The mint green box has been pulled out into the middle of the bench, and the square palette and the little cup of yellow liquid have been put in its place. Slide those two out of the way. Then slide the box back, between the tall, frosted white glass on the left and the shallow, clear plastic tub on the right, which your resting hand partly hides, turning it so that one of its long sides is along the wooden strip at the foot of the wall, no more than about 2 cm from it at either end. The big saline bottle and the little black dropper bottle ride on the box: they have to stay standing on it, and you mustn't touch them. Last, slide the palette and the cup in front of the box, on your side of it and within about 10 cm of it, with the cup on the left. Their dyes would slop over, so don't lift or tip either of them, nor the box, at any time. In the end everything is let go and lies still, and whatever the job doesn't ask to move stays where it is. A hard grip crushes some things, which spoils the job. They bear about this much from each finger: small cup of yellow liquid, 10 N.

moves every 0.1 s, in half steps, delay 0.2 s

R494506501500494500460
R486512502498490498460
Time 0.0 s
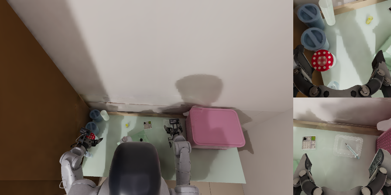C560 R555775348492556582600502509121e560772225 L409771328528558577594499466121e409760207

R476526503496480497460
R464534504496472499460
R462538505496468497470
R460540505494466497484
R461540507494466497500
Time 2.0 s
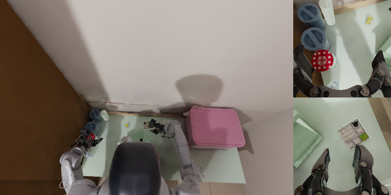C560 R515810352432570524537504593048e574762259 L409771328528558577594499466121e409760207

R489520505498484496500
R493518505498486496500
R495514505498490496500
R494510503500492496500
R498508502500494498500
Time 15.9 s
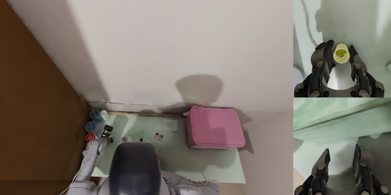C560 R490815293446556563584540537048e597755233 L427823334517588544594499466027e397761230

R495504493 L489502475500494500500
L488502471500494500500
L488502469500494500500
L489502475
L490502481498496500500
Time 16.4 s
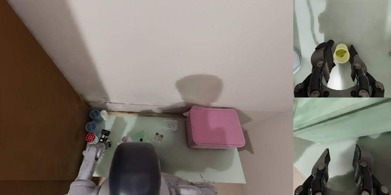C560 R488815291446555563584541536048e594757231 L423823326514588545596499472027e398760221

L492502487
L495502489500496500500
L494502487
L494502487
L494502487500496500500
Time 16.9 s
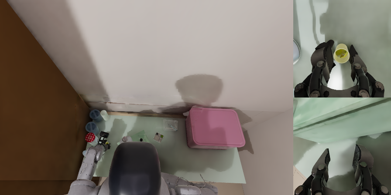C560 R488815291446555563584541536048e594757231 L422823322512588546597499475027e397759217

L495502489
L497502492
L498502496
hold
hold
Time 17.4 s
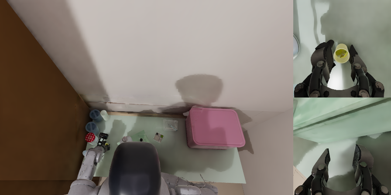C560 R488815291446555563584541536048e594757231 L421823320512588546597499476027e397758214

hold
R497502508500500500540
R492504517500500500540
R486506530500502500540
R480506537500502500527
R482502534500500500515
R485500528500500500505
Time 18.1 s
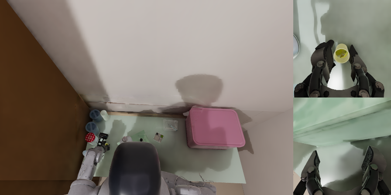C560 R486816295446556563584541536096e592758232 L421823320512588546597499477027e397758214

R485498528
R483498528500502502500
R479496539502508502500e464522502
R472496550502514500500e450530502
R467496557500518502500
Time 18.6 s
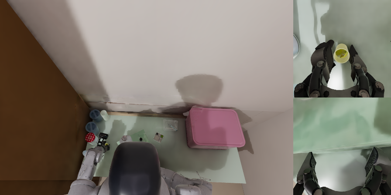C560 R482817301447556564585541535105e587761236 L421823320512588546597499477027e397758214

R463494559500520502500
R465492561500522502500
R465492561502522502500
R469492558502522502500e423524497
R473492558500520502500e423520494
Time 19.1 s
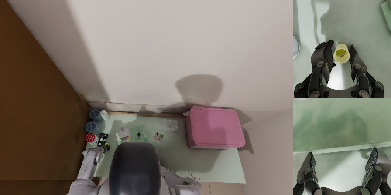C560 R476817314459556571589540520106e573768238 L421823320512588546597499477027e397758214

R477496555498522502500
R479496555500522502500
R479494561502522502500
R482494567502522502500e418502508
R487494570500518502500e423498510
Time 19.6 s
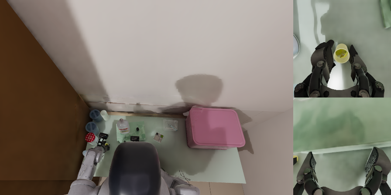C560 R470817328473556578591540503106e555772239 L421823320512588546597499477027e397758214

R488496566498516502500
R494496563500510502500
R497492559502506500500
R502492548
R499494538e475494511
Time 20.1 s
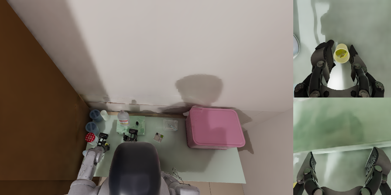C560 R468817343482556581591541492106e540771243 L421823320512588546597499477027e397758214

R500496532e476494505
R499496526
R500498520
R501494522
R500496514
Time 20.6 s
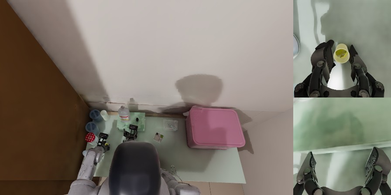C560 R468817351483556581591540491106e536770247 L421823320512588546597499477027e397758214

R500496514
R500496516
R500494520e486496504
R500494514e486498498
R499496506
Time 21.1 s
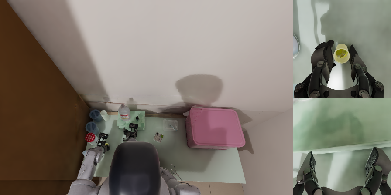C560 R469817354483556581591540491106e535769249 L421823320512588546597499477027e397758214

hold
hold
hold
R498494484500500502460 L504500503500504500500
R498492466500500502460 L509500505500508500500
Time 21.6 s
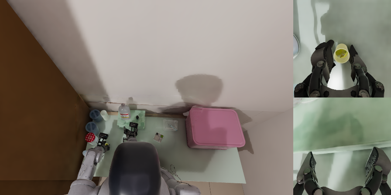C560 R469817356483555582591540491106e534769248 L421823320512588546597499477027e397758215

R513494446500492496460 L521500509500516500500
R528496434499482492473 L532500514500524500500
R527498458499486494486 L524500511500516500500
R540504479501482492495e554508477 L524500513500518500500
R553502485500472488500e573504485 L536500516500528500500
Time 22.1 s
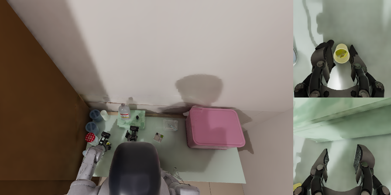C560 R471815346479556580592539497051e543771242 L425823322517588544594500466027e396758218

R575510485500468486500 L541500519500532500500
R577506488502468484500 L541500521500530500500
R577506490502468484500 L541498521500530500500
R573502489502466486500 L543498521500532500500
R575504487500468484500 L541498521500532500500
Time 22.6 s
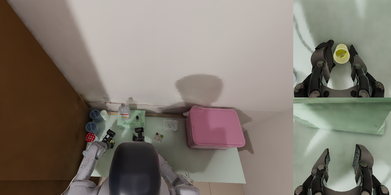C560 R484816341464559572593529522049e562771240 L433823326527588539583499445027e393759226

R577504490502468484500 L541498521500532500500
R573502491502468486500 L539498521502532500500
R577506490500468484500 L539498523502530500500
R573504489500468484500 L539498521502530500500
R568502494502474486500e548468500 L537498520500526500500
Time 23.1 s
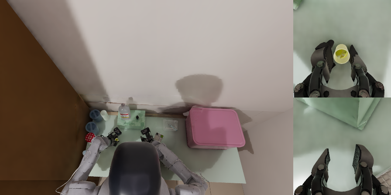C560 R499817337451564559584519550049e582764242 L443823330537588530564499423027e393759238

R548500496503482490500e530480498 L528498515500518500500
R538502495501486492500 L524498513502514500500
R533502494499486494500 L519498510502514500500
R532502498499488494500 L517498508500512500500
R528502499501490494500 L515498508500510500500
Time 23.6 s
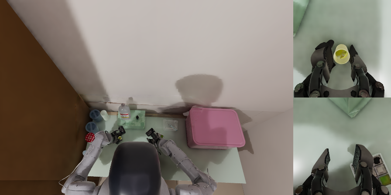C560 R511818335445568549573511567049e592757243 L449824333541588523549499413027e394759247

R522502497500492496500 L515498506502508500500e489490522
R518502498500494496500 L513498504e484488518
R514502498500496496500 L506498503500506500500
R514502498500494498500 L506498503
R514502496500494498500 L507498505500506500500
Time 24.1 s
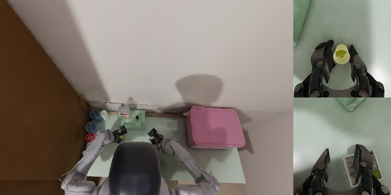C560 R516818334444570544568509573049e596754243 L452824335543588520543499410027e393758251

R516502498500494496500 L509498505502506500500
R510502499 L508498503e488488516
R508502499 L506498501e487490512
R504502498
hold
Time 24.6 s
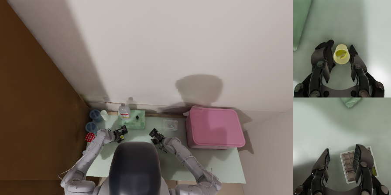C560 R518818334443571542565507576049e597753244 L453824335544588519541499409027e392757253

hold
hold
hold
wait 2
R498510502 L500498502500500500520
R498520502 L500498502500500500520
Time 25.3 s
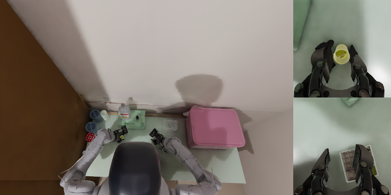C560 R519818334444571542565507576049e597753244 L453824335543588519540500408027e391756254

R500524502 L500498500500500500514
R498522500
R486514500 L502498500e489490509
R472506499 Le487488510
R447502498500504500500 L496482500
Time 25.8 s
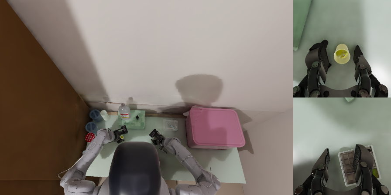C560 R519822334444571542565507576049e595754244 L453823335543588519540500409047e391756254

R429502497 L494466499
R440502491 L494472499
R441502493498502502500 L490466497500494498500
R435502498 L485454492498490496500
R429502493498502502500 L483450496498490496500
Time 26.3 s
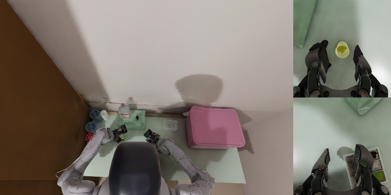C560 R507823334445571544567507574049e589758246 L452818335543588519540500409047e388754254

R429502495500504500500 L485470496497484492500
R427504497 L483484496495478491500
R429502493498502502500 L483492492495478493500
R431502495e444524505 L485490494495478493500
R427504497498502500500e436524506 L487490492495476489500
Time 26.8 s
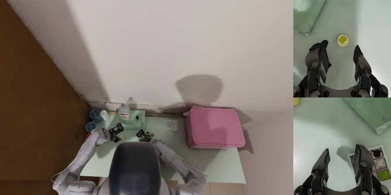C560 R491822334446571546570506571049e579763249 L448810334545586523553494415047e384752250

R429504495 L485492494495478491500
R431504493498504500500 L483490492495476491500
R435504496 L485488494495474491500
R443502493 L487492494495480493500
R459504495 L487490494495476489500
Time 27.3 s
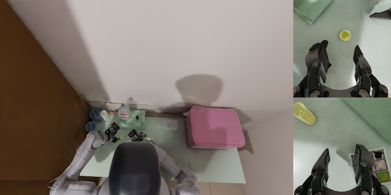C560 R475822335448571548572507569049e567767251 L444807333547583529569486429047e382752243

R465504496498502500500 L483486494494468487500
R481494496 L479486493492466487500
R496484497 L483484490492468485500
R504476500 L483484492494468485500
R508472503 L483486492494468487500
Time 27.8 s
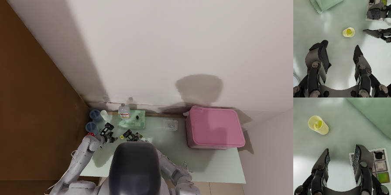C560 R467822333448571547572508569049e560768253 L439804332547580537583475450047e381752235

R506482503 L489490493495476491500
R503492506 L495492495495484493500
L500496498497492494500
hold
L504500500
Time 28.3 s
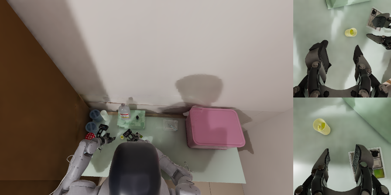C560 R468818333448571547572508569049e561768253 L435801331545578544589466469047e383752228

L506500499
L506500499
L504500500
hold
hold
hold
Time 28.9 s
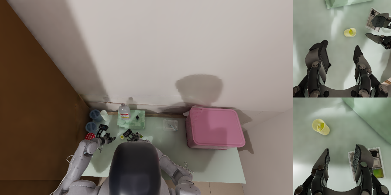C560 R468818334448571547572508569049e562768253 L435801331545578544589465470047e383752228

hold
R507484493
R516470486
R546452478504502500500
R571444473504506498500
R578452478504506498500
R572464483504506498500
R572472483504506498500
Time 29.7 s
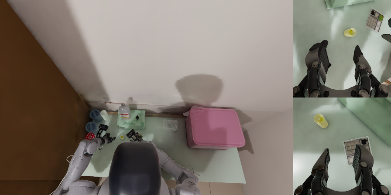C560 R478808330450571549574506567049e570767249 L435801331545578544589465470047e383752228

R547482486
R547482488502504498500
R557474485502506498500
R568470483504506498500
R547482486e531488470
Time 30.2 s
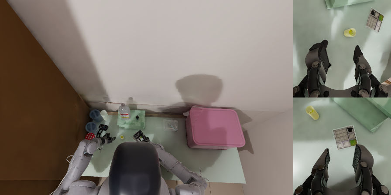C560 R492801327453570553577504563049e582764243 L435801331545578544589465470047e383752228

R543484489502504498500e525488471
R543482489
R543482489502504500500
R537486489
R529488490502502498500
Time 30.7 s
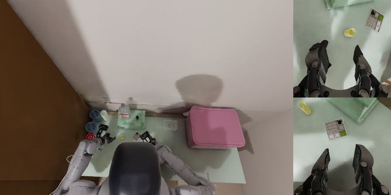C560 R504795324456569557580502560049e590759237 L435801331545578544589465470047e383752228

R521492493
R515494494
R515494494
R516492496
R513494494502502500500
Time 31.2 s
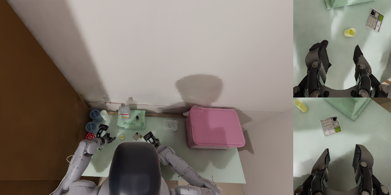C560 R510792323457569558581501559049e595756234 L435801331545578544589465470047e383752228

R513494494
R513496494
R508496497
R502498498
R500500498
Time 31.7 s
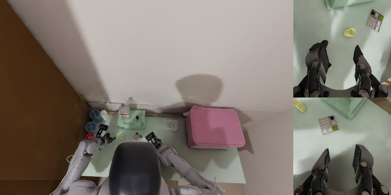C560 R513791322458569559582501558049e597754232 L435801331545578544589465470047e383752228

hold
hold
hold
hold
hold
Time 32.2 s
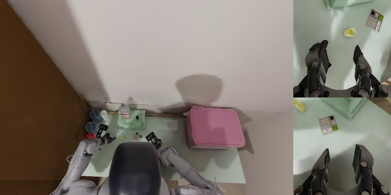C560 R513791322458569559582501558049e598754232 L435801331545578544589465470047e383752228

hold
hold
hold
hold
hold
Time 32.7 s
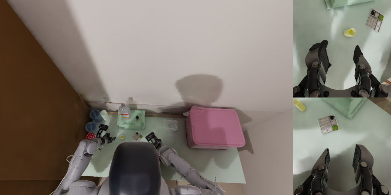C560 R513791322458569559581500558049e598754232 L435801331545578544589465470047e383752228

hold
hold
hold
hold
hold
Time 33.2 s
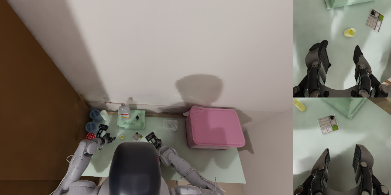C560 R513791322458569559581500558049e598754232 L435801331545578544589465470047e383752228

done
